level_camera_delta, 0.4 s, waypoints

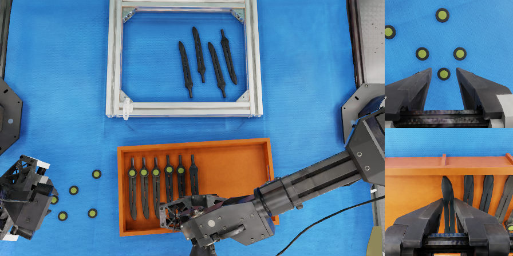R 43 750 -24, 1 99 11, -100 2 -7, 12. L -266 735 -15, 38 91 -15, -33 -2 -95, 30. Camera 787, 4 98 19, 100 -4 0

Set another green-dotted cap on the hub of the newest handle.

R500500500500500500488 L492523504504503502501
